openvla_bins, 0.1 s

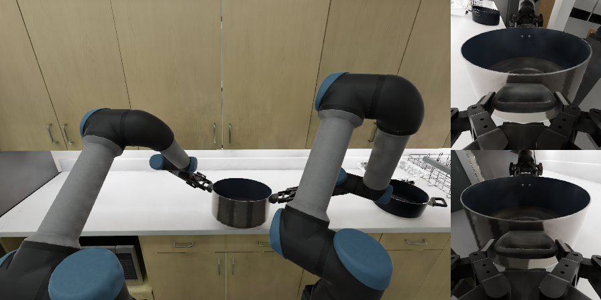R 262 228 1012, -92 25 31, 27 -19 94, 75. L -96 186 1104, 87 47 -15, -26 19 -95, 74. Camera 800, 0 -91 -41

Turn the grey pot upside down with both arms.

126 127 126 125 128 129 104 126 127 126 124 127 128 102
